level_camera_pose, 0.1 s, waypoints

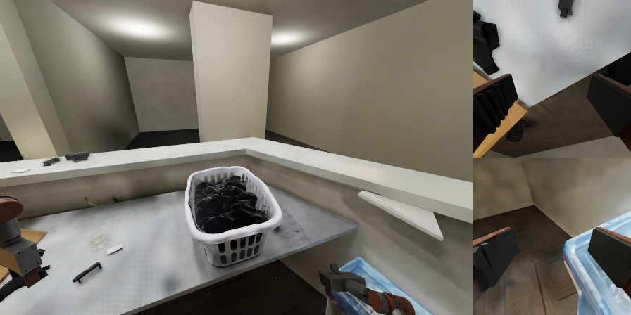R 443 801 528, -2 66 75, 100 1 2, 72. L -709 567 363, -5 99 -8, 96 3 -29, 72. Base. Head 0 21. Camera 732, 0 35 94, 100 0 0
R611700382498566575600501502072 L323642341495599492596503471072 B500500500 E500500

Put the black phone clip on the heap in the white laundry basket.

L323642341494600492596503471072 B509496492
